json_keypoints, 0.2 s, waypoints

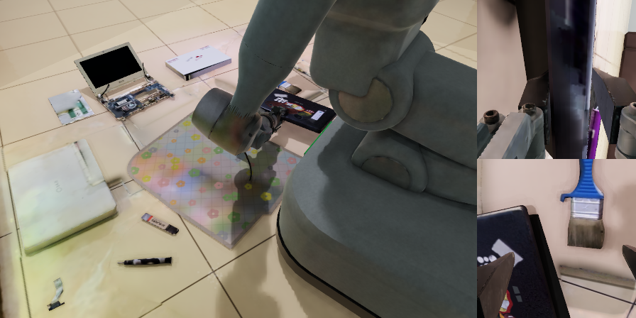R 389 -475 190, -1 31 -95, -12 -94 -30, 77. L 247 -224 61, 2 -94 -34, 1 -34 94, 27. Camera -158 628 775, 41 -56 -72, -81 -59 0
{"right": {"points": [389.8, -512.1, 304.1, 395.1, -429.2, 204.7, 382.9, -521.2, 175.1]}, "left": {"points": [244.8, -111.8, 102.5, 247.3, -232.5, 83.2, 247.0, -216.4, 39.2]}}

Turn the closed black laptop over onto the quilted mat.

{"right": {"points": [390.0, -512.0, 304.2, 395.2, -428.7, 204.9, 383.0, -521.6, 175.1]}, "left": {"points": [246.9, -116.9, 121.1, 250.0, -233.2, 90.2, 249.8, -226.5, 71.4]}}
